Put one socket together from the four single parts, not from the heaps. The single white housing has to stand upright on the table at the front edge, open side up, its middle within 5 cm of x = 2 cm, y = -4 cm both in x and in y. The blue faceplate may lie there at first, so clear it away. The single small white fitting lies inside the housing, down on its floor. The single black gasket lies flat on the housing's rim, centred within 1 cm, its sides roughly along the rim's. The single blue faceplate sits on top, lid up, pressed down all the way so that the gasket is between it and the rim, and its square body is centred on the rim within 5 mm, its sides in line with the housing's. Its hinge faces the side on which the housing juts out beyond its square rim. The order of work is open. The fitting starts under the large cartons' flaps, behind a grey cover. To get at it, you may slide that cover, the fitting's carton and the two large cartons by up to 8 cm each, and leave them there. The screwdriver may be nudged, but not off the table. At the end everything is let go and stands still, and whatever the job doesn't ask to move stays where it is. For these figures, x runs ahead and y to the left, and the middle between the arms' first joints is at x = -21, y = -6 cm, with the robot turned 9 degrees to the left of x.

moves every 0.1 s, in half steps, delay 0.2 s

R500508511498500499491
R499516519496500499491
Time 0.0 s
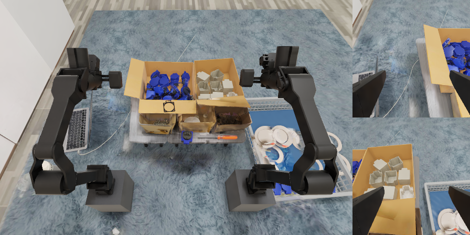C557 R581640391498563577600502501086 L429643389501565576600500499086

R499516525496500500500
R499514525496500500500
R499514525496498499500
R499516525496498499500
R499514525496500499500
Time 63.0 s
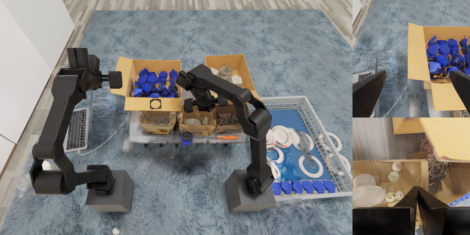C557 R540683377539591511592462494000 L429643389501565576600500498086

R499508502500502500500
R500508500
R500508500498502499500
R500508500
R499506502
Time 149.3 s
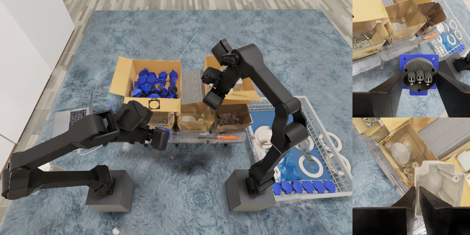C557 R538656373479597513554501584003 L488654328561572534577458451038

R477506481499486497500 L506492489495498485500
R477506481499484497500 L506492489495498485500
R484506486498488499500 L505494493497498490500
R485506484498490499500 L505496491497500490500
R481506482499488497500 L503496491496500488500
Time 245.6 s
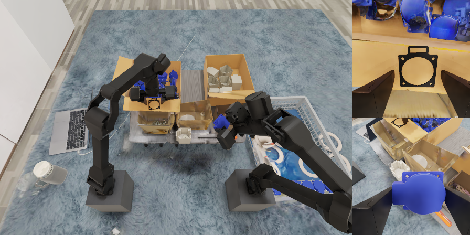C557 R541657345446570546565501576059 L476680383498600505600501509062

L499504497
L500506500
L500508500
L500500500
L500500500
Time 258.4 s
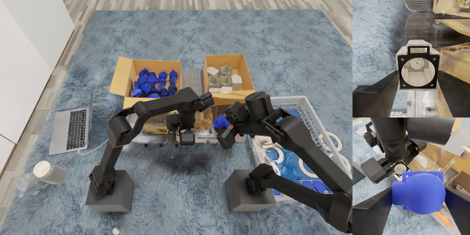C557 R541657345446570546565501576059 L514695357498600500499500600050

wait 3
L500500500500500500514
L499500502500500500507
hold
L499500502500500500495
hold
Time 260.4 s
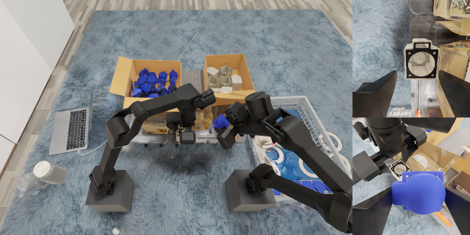C557 R541657345446570546565501576059 L513686355499600501501499600056

L484476496504510500500
L478480501505514498500
L474484501505516498500
L473484503507516498500
L480486503505512498500
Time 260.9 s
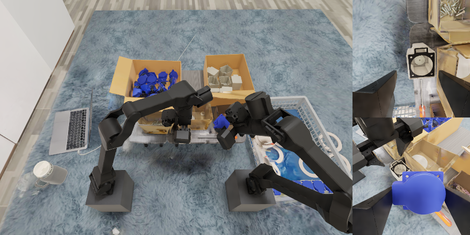C557 R541657345446570546565501576059 L509681354500600504510497599056

L480488503505512498500
L476486502505514498500
L473486503505514498500
L473484503505514498500
L476486502505512498500
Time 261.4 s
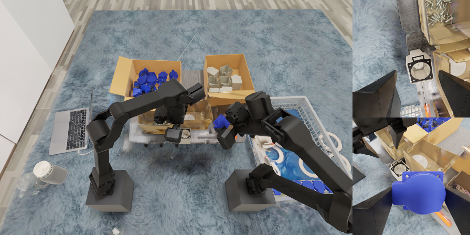C557 R541657345446570546565501576059 L503678354502600508522492597056

L476486502505512498500
L476488502505514498500
L473486503507516498500
L474486501507516498500
L478486502505512498500
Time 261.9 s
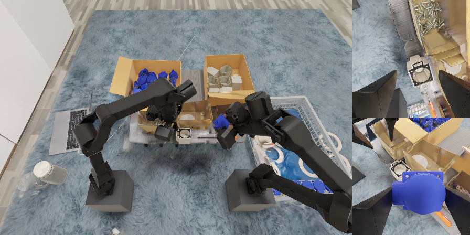C557 R541657345446570546565501576059 L497674354506599512533487593056

L478486502504512500500
L476486502504514500500
L474486501505516498500
L473486503506516496500
L478488502505512498500
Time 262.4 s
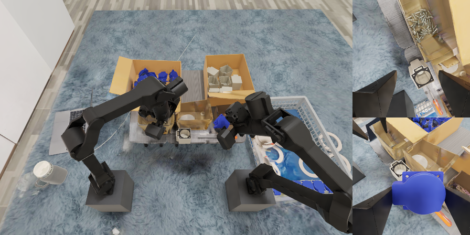C557 R541657345446570546565501576059 L491670354509598515544482588056

L478486501505512498500
L476486502507514498500
L474486501507516498500
L474486501505516498500
L478486502505512498500
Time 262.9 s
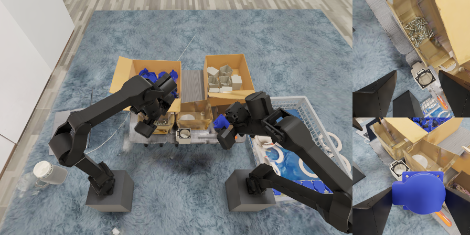C557 R541657345446570546565501576059 L485667354513597519554477581056

L478486501504512500500
L476486502505514498500
L473486503505516498500
L474486501505516498500
L478486501505512498500
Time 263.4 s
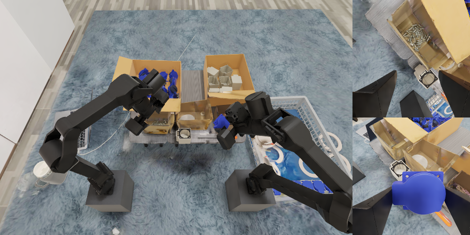C557 R541657345446570546565501576059 L479663355518596521564472572056

R494502500494504500490 L476490502508512503506
R489506500486508497490 L471492502509514505506
R485506499482510498490 L470494502510514508500
R485506499484512498490 L470494502510514508500
R490504498490508498490 L480496501506510507500
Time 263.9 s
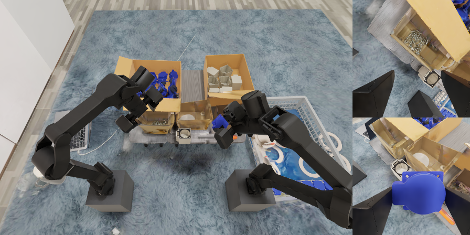C557 R540658345449574543568505573059 L473661355519595524572470562063

R490504498490506498490 L480496501507510505500
R489506502486508497490 L476494502508512507500
R485508501484510498490 L469492503510514508500
R485508499484510498490 L471492504510514508500
R492504499490506498490 L480494501507508505500
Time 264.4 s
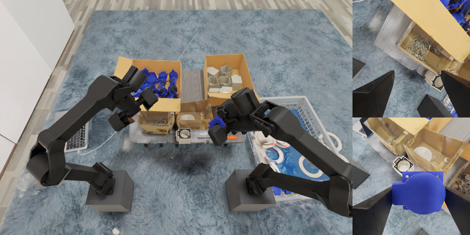C557 R536660345454580537575513565059 L466659355516594530581470551063

R490504498491508497490 L480494501507510505500
R487504500489512496490 L474494501509512505500
R485508501487514495490 L470494502510514508500
R485508501487514495490 L472492500510514508500
R490504498491508497490 L480494501507510505500
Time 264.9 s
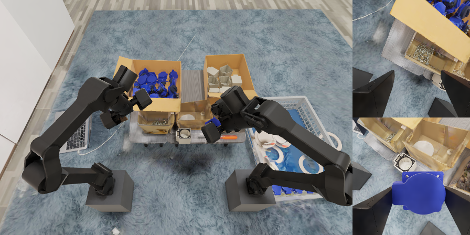C557 R533661345459585533580516558059 L461658355515593534586471541063

R489504500493510495490 L480496503506510507506
R487506500491512495490 L476494502508512507506
R485506501489514494490 L471492502510514508500
R487508500487514495490 L470492502510516508500
R490506498491508497490 L480496501505510504500
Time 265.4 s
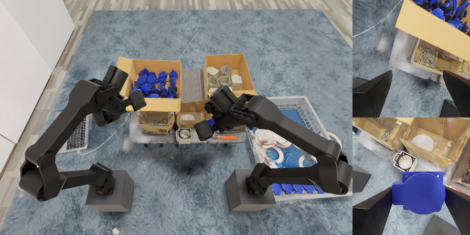C557 R530662344467590530587516547059 L453657356513591540592474529069

R490506498493510495490 L482496502507510505500
R487506500494514493490 L478494502509512505500
R485506501493516491490 L470492502510514508500
R485508501493516491490 L470492502510514508500
R489504500495510496490 L480496501507510505500
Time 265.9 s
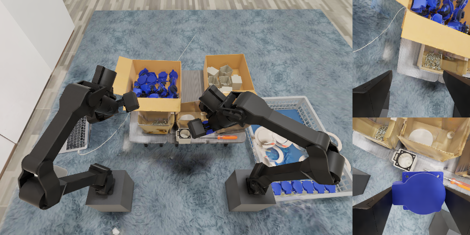C557 R527664344474593527591514538059 L448655356513589544596477518069

R485508499494514493490 L493498502
R478510501491522488490
R479510499491522488490
R478510501493524489490
R477510500496524488490
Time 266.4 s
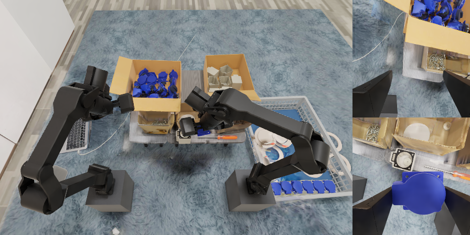C557 R522666344487596525597508521059 L445655356513588545597479513069

R479510499498522489490
R481514499498514493490
R480518501498508495490
R479520499498508495490
R479518499500506496490
